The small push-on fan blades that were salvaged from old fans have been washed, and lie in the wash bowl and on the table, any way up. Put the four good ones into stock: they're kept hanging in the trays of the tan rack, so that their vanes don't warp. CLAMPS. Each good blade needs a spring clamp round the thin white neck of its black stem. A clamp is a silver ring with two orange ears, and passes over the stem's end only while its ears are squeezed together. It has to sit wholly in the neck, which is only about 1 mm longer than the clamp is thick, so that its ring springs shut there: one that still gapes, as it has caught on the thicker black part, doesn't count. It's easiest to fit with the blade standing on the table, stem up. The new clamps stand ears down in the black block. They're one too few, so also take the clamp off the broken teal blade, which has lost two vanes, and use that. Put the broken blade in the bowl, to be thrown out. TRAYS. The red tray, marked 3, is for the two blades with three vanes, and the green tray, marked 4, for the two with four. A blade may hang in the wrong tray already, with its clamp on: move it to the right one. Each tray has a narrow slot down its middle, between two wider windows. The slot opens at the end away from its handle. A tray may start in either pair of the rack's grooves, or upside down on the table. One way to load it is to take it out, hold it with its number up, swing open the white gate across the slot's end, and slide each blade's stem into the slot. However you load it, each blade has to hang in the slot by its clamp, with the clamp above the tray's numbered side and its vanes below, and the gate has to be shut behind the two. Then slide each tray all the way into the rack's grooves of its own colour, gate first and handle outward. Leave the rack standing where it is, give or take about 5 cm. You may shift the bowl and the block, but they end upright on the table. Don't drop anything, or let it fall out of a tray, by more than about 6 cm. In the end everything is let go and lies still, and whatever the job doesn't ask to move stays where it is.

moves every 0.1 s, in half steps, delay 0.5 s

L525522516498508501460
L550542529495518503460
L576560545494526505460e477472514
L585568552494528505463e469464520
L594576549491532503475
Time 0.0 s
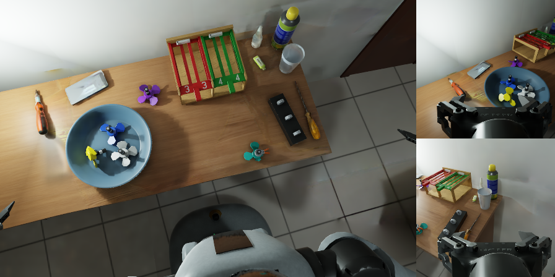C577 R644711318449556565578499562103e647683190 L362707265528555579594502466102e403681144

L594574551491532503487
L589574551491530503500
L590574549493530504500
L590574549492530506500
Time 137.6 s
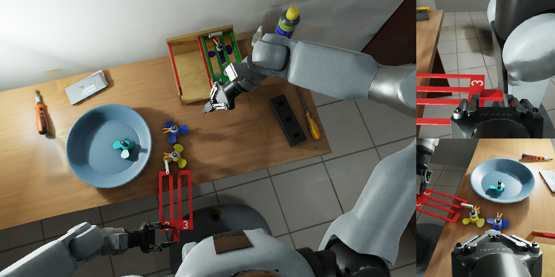C577 R496728326439576477463498593000e605628299 L475769231577563502506496400045e377646191

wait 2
L501500511
L502502521
L502500534
L503500540
L501500540
L499500537
L498500535
L498498535
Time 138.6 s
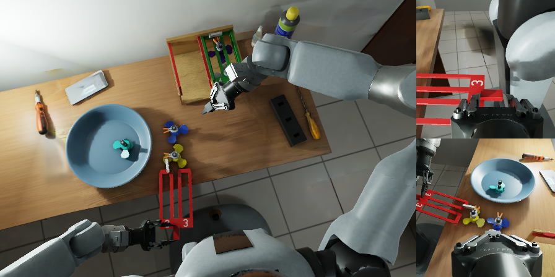C577 R496728326439576477463498593000e605628299 L475770234577563502506496400045e377649191

L496498534
L496498534
L497498545
L497498553
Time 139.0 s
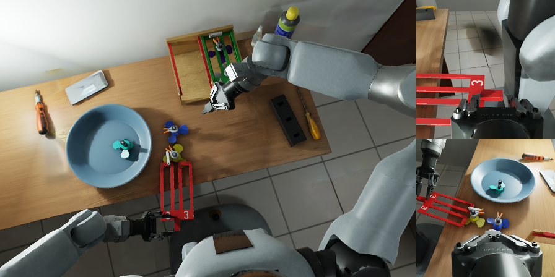C577 R496728326439576477463498593000e605628299 L475770241577563502505496400045e376655191

L496498562
L494498563
L495498561
L494498555
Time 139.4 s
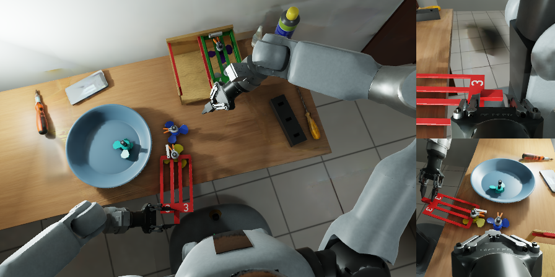C577 R496728326439576477463498593000e605628299 L475770248577564501505496400045e376661192

L497498545
L497498539e507540504
L496498534e507538504
L497498532
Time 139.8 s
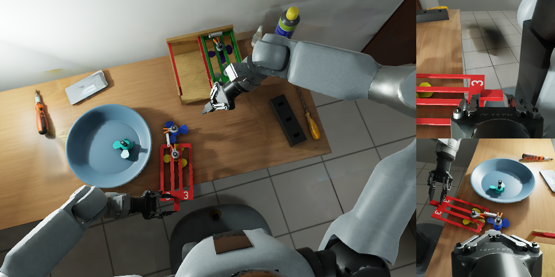C577 R496728326439576477463498593000e605628299 L474770259577564501505496400045e377670193

L497498532
L496498536
L495498544
L496498549
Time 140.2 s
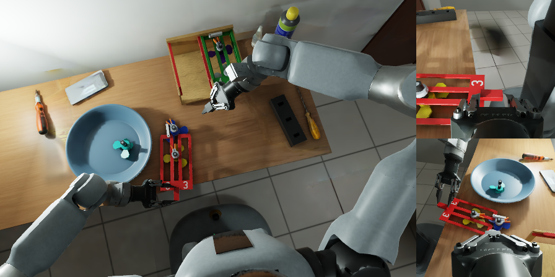C577 R496728326439576477463498593000e605628299 L474770267577563502505496400045e378678195

L495496553
L493498552
L494490542
L495484530
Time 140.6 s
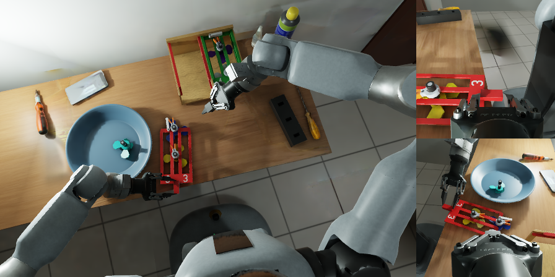C577 R496728326439576477463498593000e605628299 L474770273577563501505496400045e379684198

L497464516e501504502
L500450508e497494497
L501448502
L502454501
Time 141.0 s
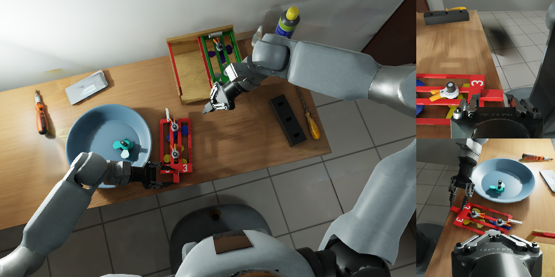C577 R496728326439576477463498593000e605628299 L473770282577563502506496400045e381690202

L501470502
L501484502
L502494501
L502494501
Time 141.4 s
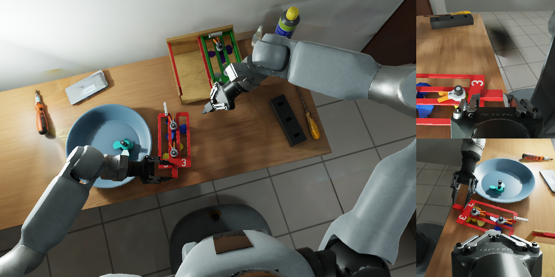C577 R496728326439576477463498593000e605628299 L473762284577564502506496400045e381690203

L500494500
L500494500
L499496502
L501496502
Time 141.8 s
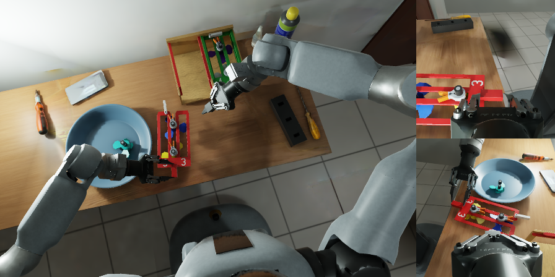C577 R496728326439576477463498593000e605628299 L473759284577564502506496400045e381688202

hold
hold
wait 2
R464506510500506500500 L523488494500494500490
R429512521500510500500 L545478488500486500490
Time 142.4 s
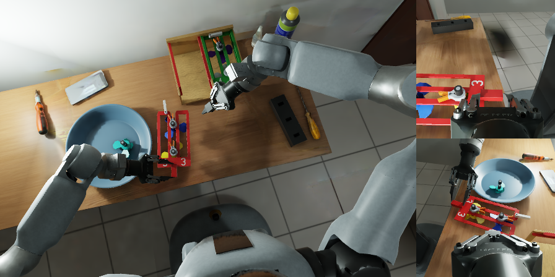C577 R496728326439576477463498593000e604628300 L473759284577564502506496400045e380688202

R395518525500514500500 L566468476500482500490
R382522534500518500500 L577462473500480500490
R391530522500512500500 L568464474500484500490
R406536514500510500500 L555472477500488500490
R440536505e461544520 L527488487502494501490
R464530496e481540513 L509496492
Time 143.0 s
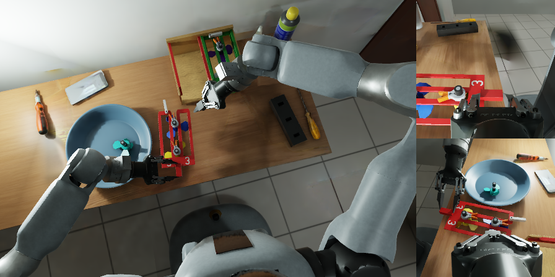C577 R484731330438576482470498595000e596630303 L480755284576564510516496401045e380686200

R485514500 L496502499
R494502500 L498504501
R497498503 L498504499
hold
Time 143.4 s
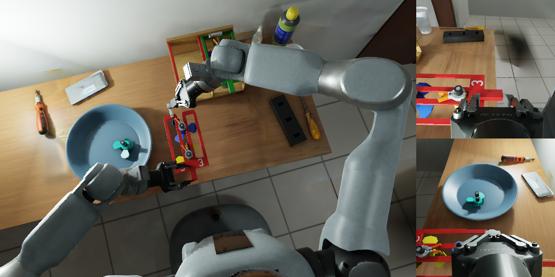C577 R465738332437576486477498597000e583636308 L491749280576563517525497403045e379684197

hold
hold
hold
R499516504
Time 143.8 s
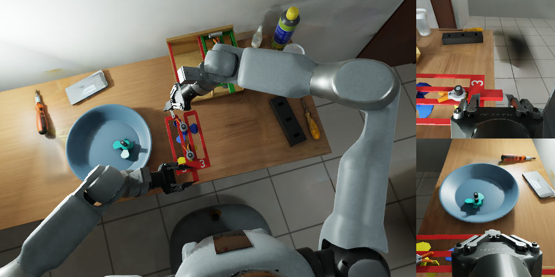C577 R464740333436576486477499597000e581640310 L491749280575563518525497403045e379683197

R498530508
R501540504
R503540505
R513524514e507528504
R520510523e516522503
R528498527
R533498522
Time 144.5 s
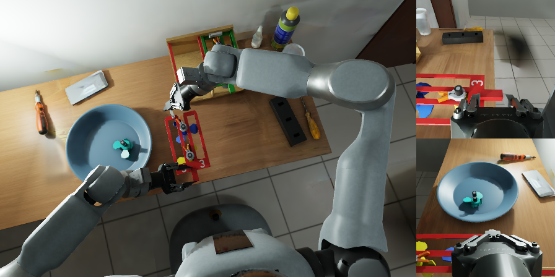C577 R463744334436576486477498597000e581642310 L491749280575563518525497403045e379683197

R536500511
R540500506
R540498493
R536498484
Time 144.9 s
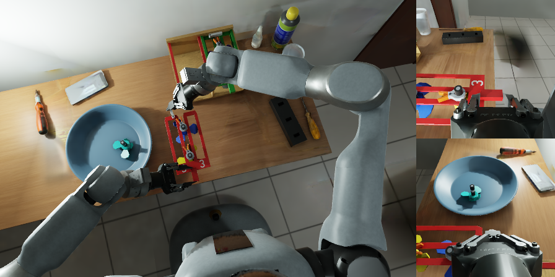C577 R466747337436576486477498597000e582646311 L491749280575563518525497403045e379683197

R529500479
R522500475
R516500480
R511500483e520504495
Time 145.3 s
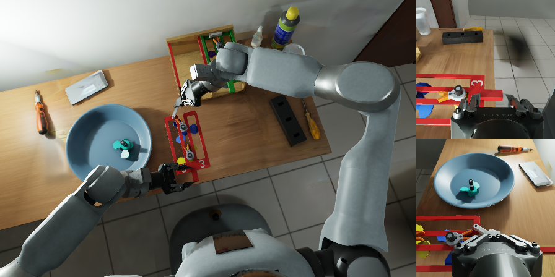C577 R473747338436576487478498597000e587645310 L491749280575564518525497403045e379683197

R507500492e513506498
R502498494
R497480510
R494460521
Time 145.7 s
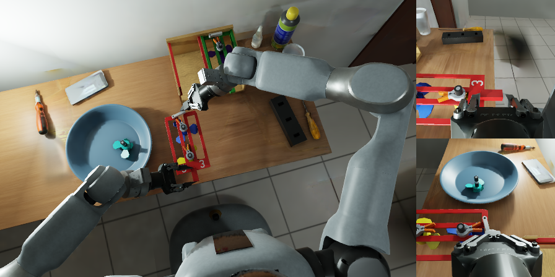C577 R477747334436576486477498597000e592644308 L491749280575564518525497403045e379683197

R489450530
R487452531
R492474519
R498488508
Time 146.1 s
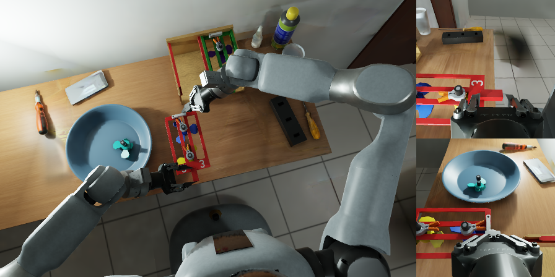C577 R478747333437576486477499597000e593644308 L491749280575564518525497403045e379683197

hold
hold
R514478502500500500536 L509472484
R527458506500500500536 L518446468
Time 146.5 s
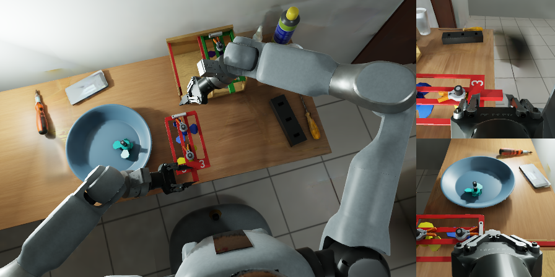C577 R476739339436576487477498597000e592642308 L491749280575564518525497403045e379683197

R542440514500500500529 L538424451
R549432512500500500510 L547418439
R540440512 L563442471
R531454509 L571474508
R518478503 L556502558
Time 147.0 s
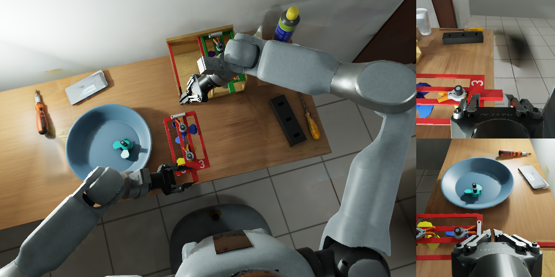C577 R479735339437576486477498597027e594639307 L492744278575564518526497404045e379681196

R508492502 L530524588
L508554600e521536585
L503572590e523532569
L501568567
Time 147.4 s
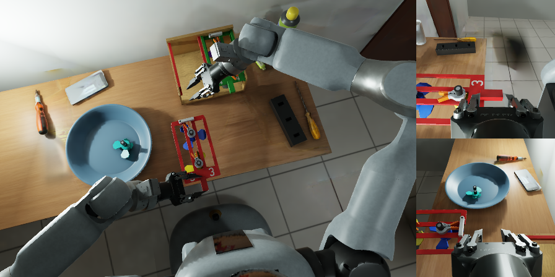C577 R486723341436576486477499597036e600634304 L503734273575564518526497403045e379682200

L499554552
L500526527
L500508508
hold
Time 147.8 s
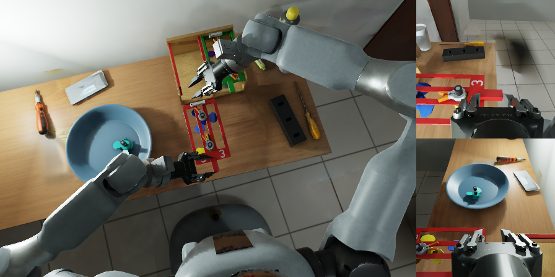C577 R487722341436576486477498597036e601633303 L507742290575563518525498403045e384695215

hold
hold
hold
hold
